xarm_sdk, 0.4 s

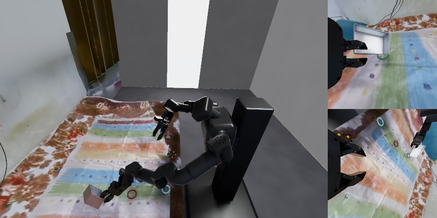R 421 -217 187, 44 39 -81, 65 -76 -1, 30. L 725 305 105, 71 21 -67, -68 -3 -73, 2. Camera 283 825 1173, 5 -84 -54, -100 -6 0
right.set_servo_cartesian([420.6, -217.3, 187.3, -179.5, -36.0, 40.4])
right.set_gripper_position(311)
left.set_servo_cartesian([725.1, 305.3, 105.4, -132.3, 6.8, -79.9])
left.set_gripper_position(20)

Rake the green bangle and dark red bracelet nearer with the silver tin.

right.set_servo_cartesian([420.4, -217.1, 187.2, -179.5, -36.0, 40.4])
right.set_gripper_position(306)
left.set_servo_cartesian([724.0, 304.7, 95.8, -132.4, 6.9, -79.9])
left.set_gripper_position(0)
